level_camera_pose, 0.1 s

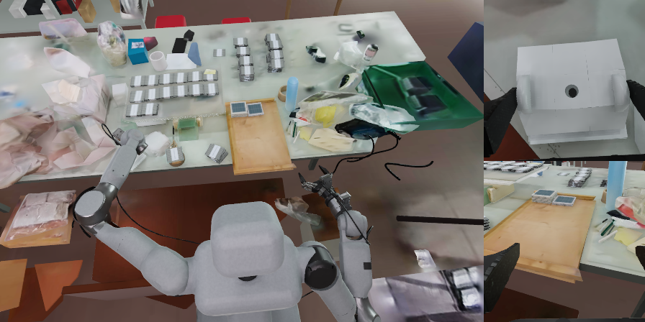R 286 1053 569, -36 25 90, 93 -1 38, 100. L -592 1186 731, -41 87 27, 57 1 82, 90. Camera 1236, -1 86 50, 100 1 0
R571763392464525590593499538100 L352796433459587527557501582090

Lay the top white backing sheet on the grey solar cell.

L355790434460587530560500580088
